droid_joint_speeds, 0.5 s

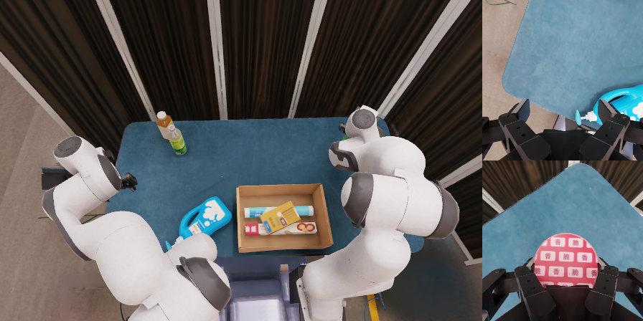R joints 9 6 -25 -136 -30 166 2, 581 -398 200, 39 -27 -88, -56 -83 0, 58. L joints 39 -39 7 -153 4 114 -30, 234 495 302, 0 0 -100, 46 -89 0, 85. Camera -93 49 1205, 47 3 -88, 5 -100 -1

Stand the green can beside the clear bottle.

[0.00, -0.18, 0.03, 0.05, 0.08, -0.23, -0.12, 0.79, 0.00, 0.00, 0.00, 0.00, 0.00, 0.00, 0.00, 0.00]
